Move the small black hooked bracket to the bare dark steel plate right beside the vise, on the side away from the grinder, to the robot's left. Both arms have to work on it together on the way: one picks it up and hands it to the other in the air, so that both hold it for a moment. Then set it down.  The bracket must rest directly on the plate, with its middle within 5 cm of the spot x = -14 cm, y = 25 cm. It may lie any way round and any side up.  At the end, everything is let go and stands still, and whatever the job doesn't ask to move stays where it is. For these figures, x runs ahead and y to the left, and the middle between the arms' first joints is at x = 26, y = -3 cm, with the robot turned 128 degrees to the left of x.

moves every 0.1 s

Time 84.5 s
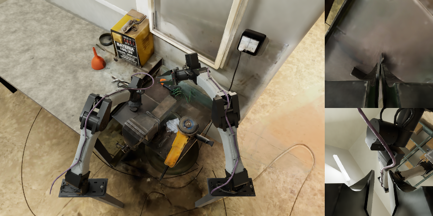C559 R492698414406533506520567429023 L459758411504590542600496498003

R500506501 L497503496
R500505501 L498503497
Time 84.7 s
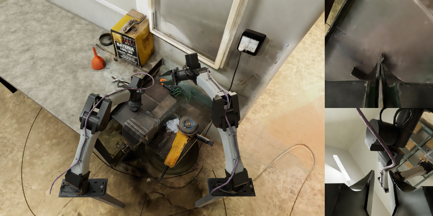C559 R492698415406534506520567429023 L459758411504590542600497498003

R500504500 L498503498
L498503498
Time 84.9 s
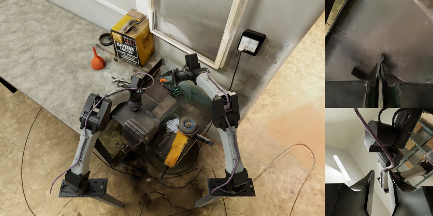C559 R492699415406534505520567428023 L459758411504591542600497498003

L499503497
L499503497
L499503497
L498503498
L498502498
L499502498
L499502497
L499502498
L499502498499500500531
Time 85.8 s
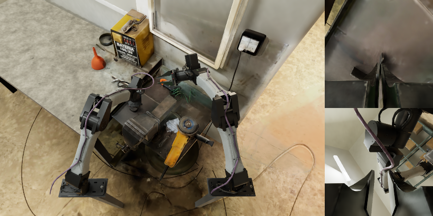C559 R492699415406534505520567428023 L459759411503591542600497498006

L499502498499500500531
L500501499500500500522
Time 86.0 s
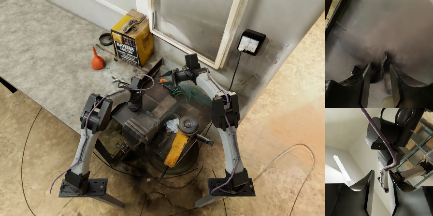C559 R492699414406534505520566428023 L458761409502592539600499498032

L503494504
L503492505503500498500
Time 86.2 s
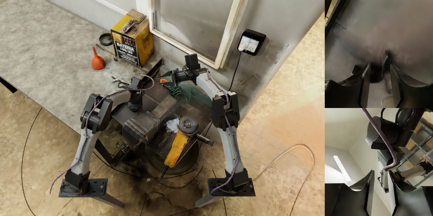C559 R492700414406534505520566428023 L458761409502592539600499498032

R500498501 L503492505503500498500
L503492505503500498500
L504488506504500498500
L505484508505500497500
L506477510506500497500
L506470512507500496500
L508458515510500495500
L509446518512500494500
L511437520514500493500
